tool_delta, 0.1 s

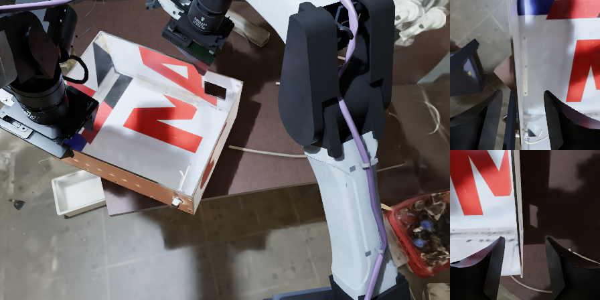R -4 503 436, -28 95 14, 41 -1 91, 50. L -220 491 244, -29 95 14, 40 -1 92, 50. Camera 655, 6 90 42, 100 -7 0

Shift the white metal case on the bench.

R505493501504501496501 L498495505504502497500
